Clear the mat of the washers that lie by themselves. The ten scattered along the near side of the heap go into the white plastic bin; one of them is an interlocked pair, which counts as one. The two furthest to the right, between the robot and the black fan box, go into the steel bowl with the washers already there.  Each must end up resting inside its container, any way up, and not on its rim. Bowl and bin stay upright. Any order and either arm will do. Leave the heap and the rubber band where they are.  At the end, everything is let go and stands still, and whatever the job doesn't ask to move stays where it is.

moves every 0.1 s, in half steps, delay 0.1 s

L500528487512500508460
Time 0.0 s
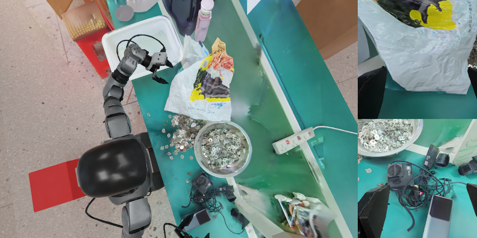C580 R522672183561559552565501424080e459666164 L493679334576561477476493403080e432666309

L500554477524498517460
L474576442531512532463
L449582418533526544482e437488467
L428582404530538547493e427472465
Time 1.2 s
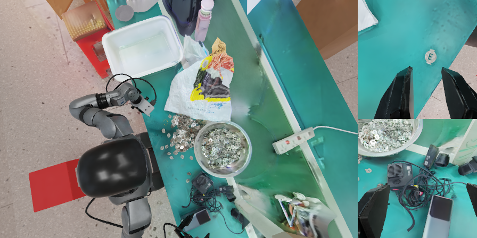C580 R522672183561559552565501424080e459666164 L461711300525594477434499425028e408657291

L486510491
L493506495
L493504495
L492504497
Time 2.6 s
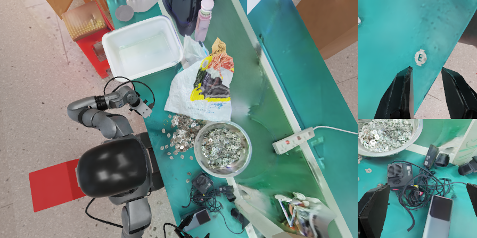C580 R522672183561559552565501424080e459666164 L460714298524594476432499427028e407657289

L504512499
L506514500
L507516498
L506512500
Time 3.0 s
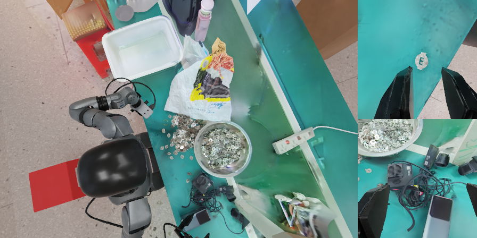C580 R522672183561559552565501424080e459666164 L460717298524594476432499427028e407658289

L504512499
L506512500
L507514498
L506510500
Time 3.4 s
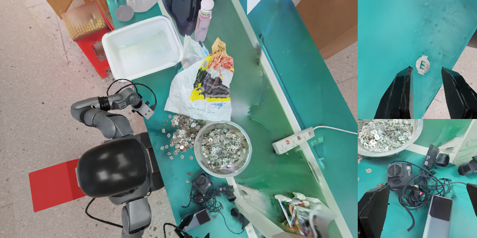C580 R522672183561559552565501424080e459666164 L461719297524594476432499426028e408660290

L504508501
L502508501
L502508501
L504508501
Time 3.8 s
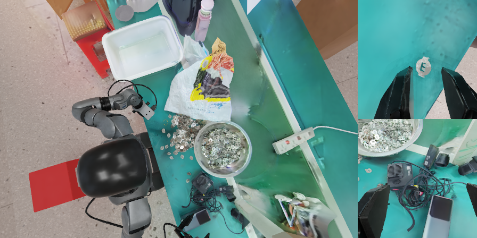C580 R522672183561559552565501424080e459666164 L461721297524594476433499426028e409660290

L504508501
L504508501
L502508501
L503508499
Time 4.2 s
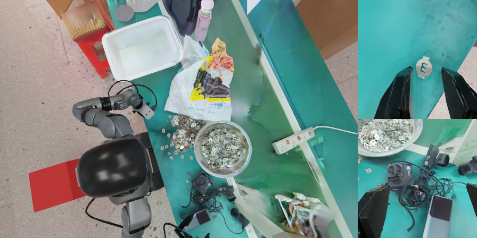C580 R522672183561559552565501424080e459666164 L461722298524594476432499426028e409661290

L504506499
L500500500
L500500500
L500498500
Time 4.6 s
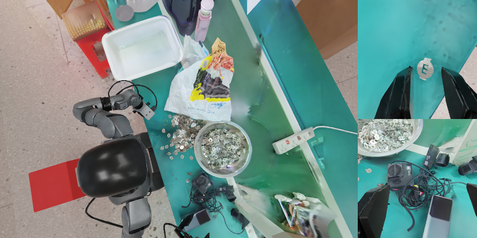C580 R522672183561559552565501424080e459666164 L461723298524594477432500427027e409661290

hold
L496502501
L493506502
L493506502500500500473
L493506502499498502473
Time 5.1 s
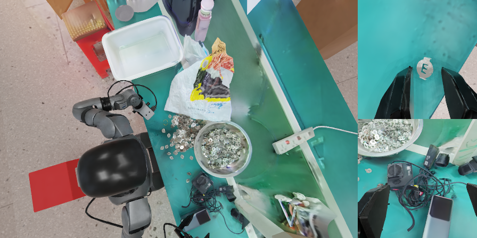C580 R522672183561559552565501424080e459666164 L461723297525594476431500428020e409661290

L495500502501496503487
L495498502499498502493
L497500503499498502493
L497500501500498500493
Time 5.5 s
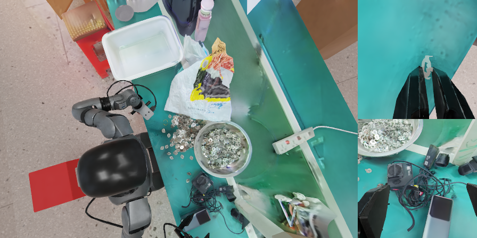C580 R522672183561559552565501424080e459666164 L460723298524594477431500428008e408661289

hold
hold
hold
hold
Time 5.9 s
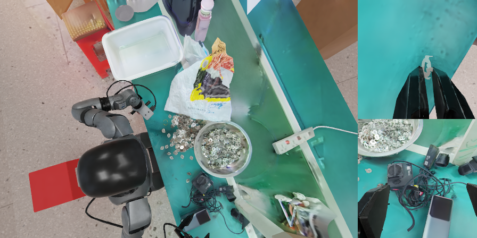C580 R522672183561559552565501424080e459666164 L460723298525594477431500427008e408660290

L505472515
L511444529499500497493
L530416559507496487493
L542404585513492481493
L545404612518484479493
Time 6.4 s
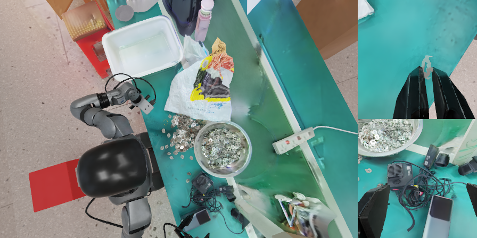C580 R522672183561559552565501424080e459666164 L462714305527594479433502425008e409658292

L544412626518476479493
L539418635519468477493
L536422638521466478493
L530424642521462478493
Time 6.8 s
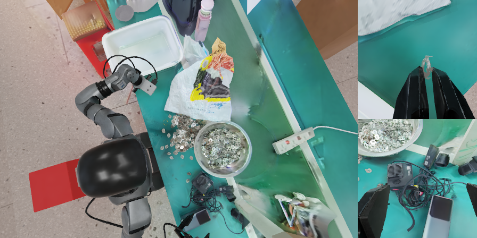C580 R522672183561559552565501424080e459666164 L469699326539592494445518418008e413657299

L525426643521460476493
L512444649521454476493
L504460654521450478493
L487506650519446483493
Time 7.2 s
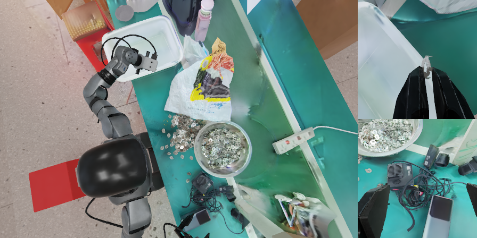C580 R522672183561559552565501424080e459666164 L473689352549586516471533410008e421657306

L471548640516442491493
L460586617514442497493
L457600602515444501493
L461598573514452503493
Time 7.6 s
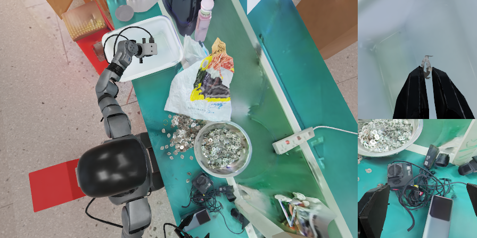C580 R522672183561559552565501424080e459666164 L469698375545580540506542410008e431660311

L461594554513456507493
L471568534512468508493
L481546523510478508493
L491520514508490507531
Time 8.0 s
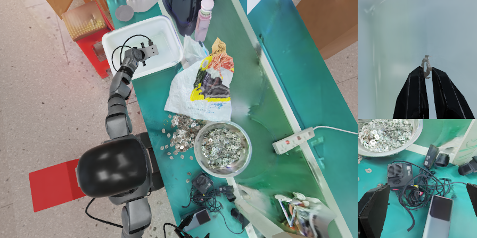C580 R522672183561559552565501424080e459666164 L462715384530578555528547417008e440665312

L501502509505498504531
L507490509506502502522
L512488508
L514486507505504498500
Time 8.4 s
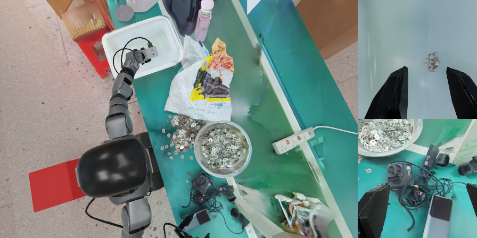C580 R522672183561559552565501424080e459666164 L460718384525578557530549418038e442666312

L514486507
L513488507
L509492505
L501494503
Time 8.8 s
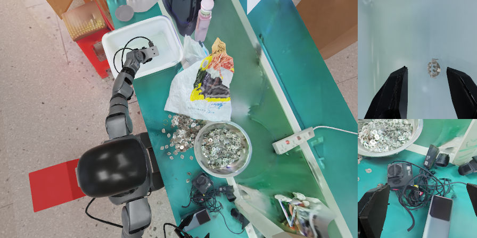C580 R522672183561559552565501424080e459666164 L462716385527577557530550419038e443666313

L499496502
L501496503
hold
hold
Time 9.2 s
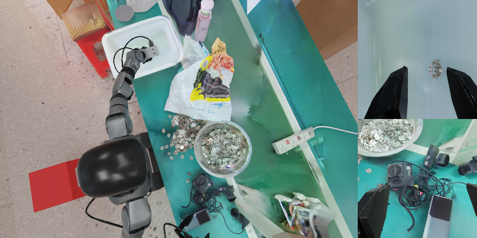C580 R522672183561559552565501424080e459666164 L462716385527577558529551419038e443666313

hold
hold
L496480501508510494493
L492462504519520488493
L501418492529536472500
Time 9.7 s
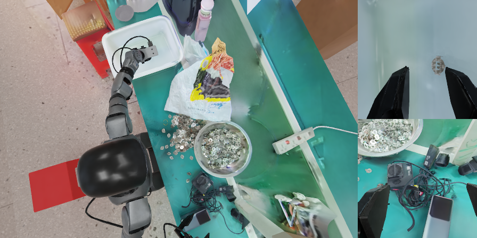C580 R522672183561559552565501424080e459666164 L460715385528576559526553419034e440666312

L510388478536544460500
L530370445528548453500
L551366423519548447500
L566388398500542451500
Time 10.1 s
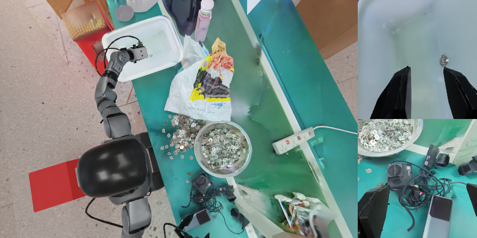C580 R522672183561559552565501424080e459666164 L460700378556560558517560422032e425665306

L570408387486536457500
L568450376471526468500
L566480371463518478500
L558514368459512490500
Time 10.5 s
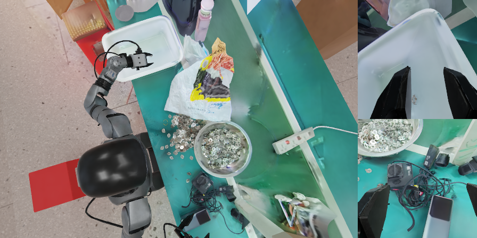C580 R522672183561559552565501424080e459666164 L472688358578549538511548413032e415665297

L551534370456508497500
L538550369460502505500
L530558368462500510500
L520562367466498513500
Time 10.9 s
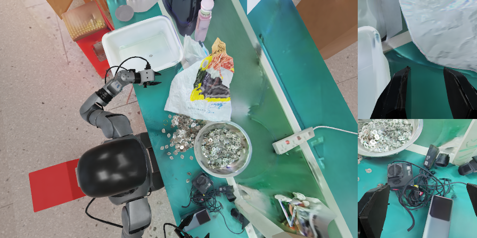C580 R522672183561559552565501424080e459666164 L481695334580556520506526404032e412667290

L512564366467496514500
L504566365469494514500
L500566368471492515500
L499562389478488513500
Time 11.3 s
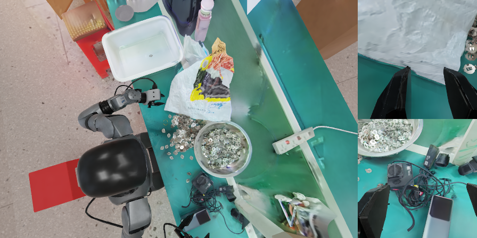C580 R522672183561559552565501424080e459666164 L484706311575565510507507400032e410669282

L500560406483486513500
L501550437490488511500
L507542458495490509500
L504524476499492504500
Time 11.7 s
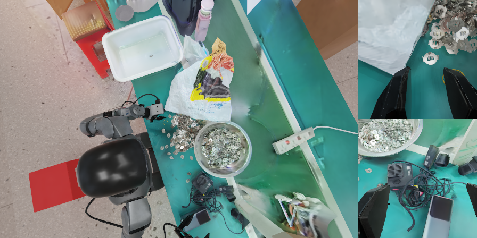C580 R522672183561559552565501424080e459666164 L485716297570571509513499401032e411672276

L497514486497494503500
L494504492
L496502494
L496502494
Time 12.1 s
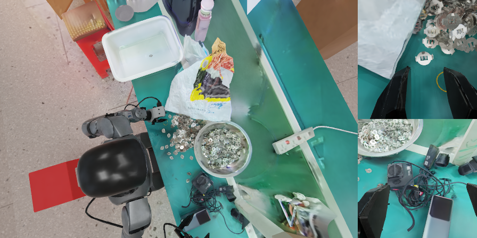C580 R522672183561559552565501424080e459666164 L486718295569572510515500401032e412674275

L496502494
L497502497
hold
hold
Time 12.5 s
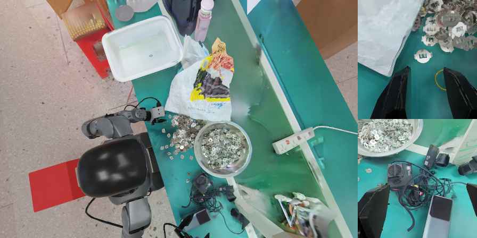C580 R522672183561559552565501424080e459666164 L485718295569572510516499401032e412674274

hold
L508506501
L516512504
L519518507
L513520507
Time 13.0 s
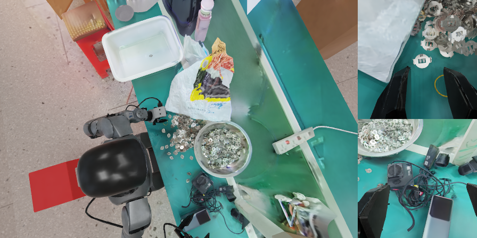C580 R522672183561559552565501424080e459666164 L487719295569571510516498401032e413675275

L511516506
L511514506
L507510505
L501512503
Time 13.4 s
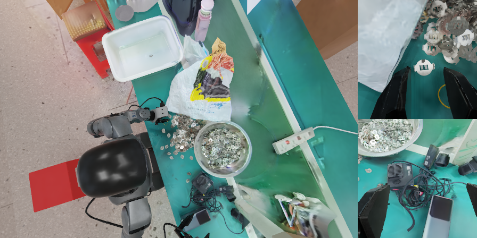C580 R522672183561559552565501424080e459666164 L489721295569572510516498401032e415677276

L497514501
L499510502503500499469
L497508501500500500469
L494508498499500502481
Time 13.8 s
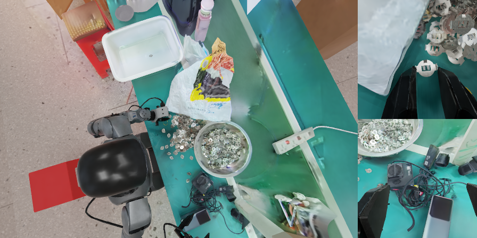C580 R522672183561559552565501424080e459666164 L490722296570571511516499401020e416677276

L494508498499500504481
L494508498499500504481
L494508498
L494506498
L496506499
L496506499
L496506499
L484478498497504497490
L473450499494510494490
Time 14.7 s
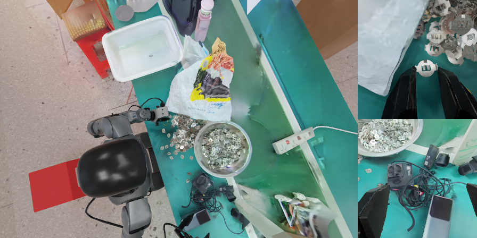C580 R522672183561559552565501424080e459666164 L489722296570571510516499401020e415676276

L464424540507508492490
L475404582522508485490
L481410619534502487490
L487418636538500490490
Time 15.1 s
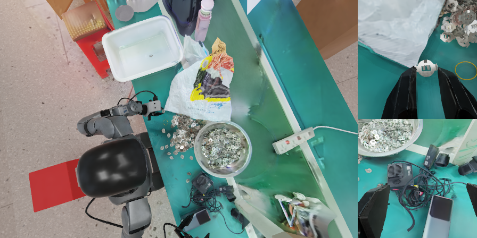C580 R522672183561559552565501424080e459666164 L481713304570570511512503401020e409669278

L493422644537496492490
L496420647535494491490
L499416646533492491490
L499414646531490490490
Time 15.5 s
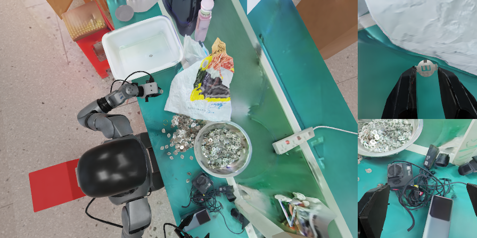C580 R522672183561559552565501424080e459666164 L480701327572565524512522403020e410667286

L492418648528486493490
L484424651525482496490
L468450654520474503490
L457472657516470508490
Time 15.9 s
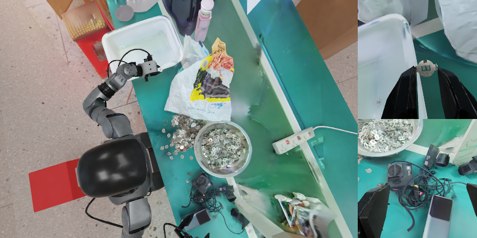C580 R522672183561559552565501424080e459666164 L479690351570561538519534408020e416665298

L439510646510464519490
L429536634506462524490
L424568605503464529490
L425588584502466530490
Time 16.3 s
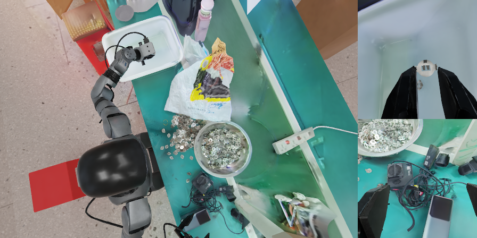C580 R522672183561559552565501424080e459666164 L469695375552567552533541415020e425662307

L439592551501472528490
L453584530500478523490
L469560516500486517490
L478542509502490513490
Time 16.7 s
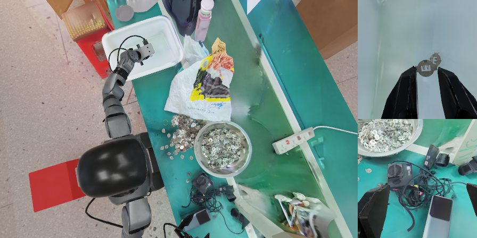C580 R522672183561559552565501424080e459666164 L459713383532575558540545420020e434665310

L487516508504496508519
L499496510506500502519
L506484513505502498514
L509486510
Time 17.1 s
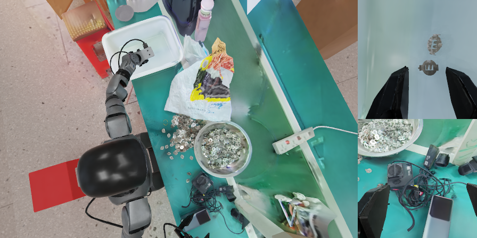C580 R522672183561559552565501424080e459666164 L456718383525577558539547421037e437666311

L512486508
L512486508
L510486508
L506488506
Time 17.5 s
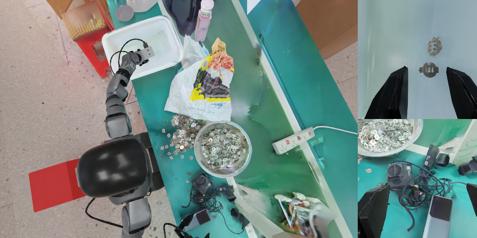C580 R522672183561559552565501424080e459666164 L456718383526577558539546421038e437666311

L504490506
L503494503
L501496503
hold
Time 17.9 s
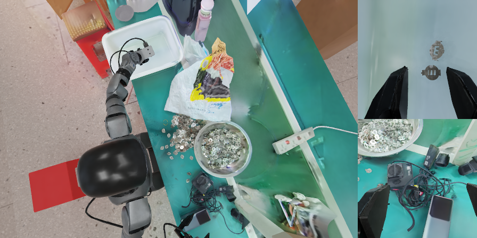C580 R522672183561559552565501424080e459666164 L457717383527576559539547421038e437666311

hold
hold
L511470498498510499492
L524438494494522500492
L551404476490538499500
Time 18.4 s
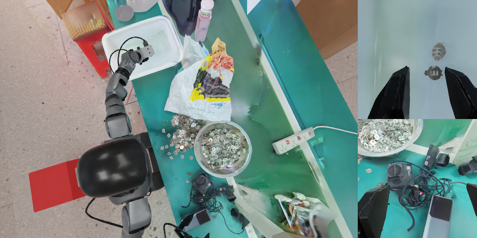C580 R522672183561559552565501424080e459666164 L457713384528577557536547419032e436664311

L573390456484548496500
L590394428482554498500
L597400412482556498500
L594430387478556501500
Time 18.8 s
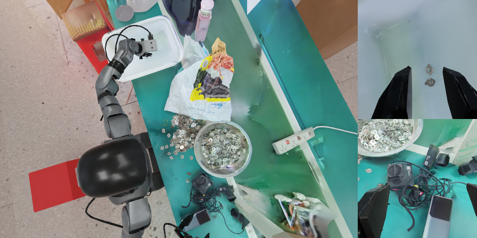C580 R522672183561559552565501424080e459666164 L469695375541582540509540409030e431655313

L586454372478556503500
L566492358476556506500
L549516352477554511500
L529534349477552511500
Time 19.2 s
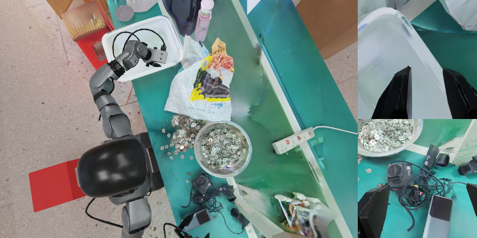C580 R522672183561559552565501424080e459666164 L483690352546588513474527407030e428650313

L517544347476548513500
L504546346476546513500
L498546344477546511500
L490548345478544509500
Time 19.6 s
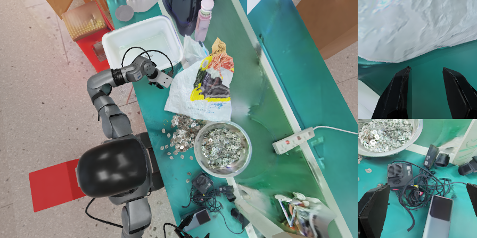C580 R522672183561559552565501424080e459666164 L486697325538591487444512418030e426651311

L483548345478544507500
L477554350479540505500
L476560353480536501500
L477560375485526499500
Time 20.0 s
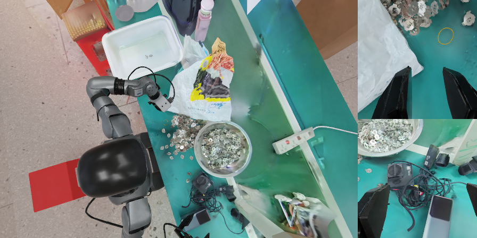C580 R522672183561559552565501424080e459666164 L483706298528590467423500436030e425653310

L477558392488520498500
L480550420492512499500
L480540442494508500500
L486524467
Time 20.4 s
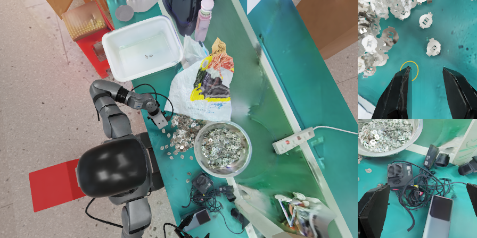C580 R522672183561559552565501424080e459666164 L481715282525588459416499446030e426657310

L492510482
L500502489
L501500492
L499500491
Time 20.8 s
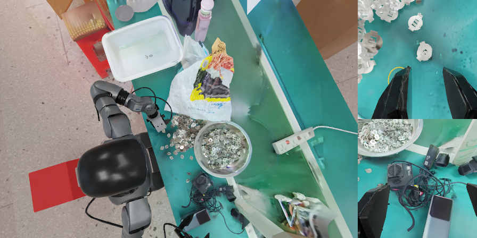C580 R522672183561559552565501424080e459666164 L479717279524588459415498447030e426659309

L500500494
L498500495
L497500497
hold
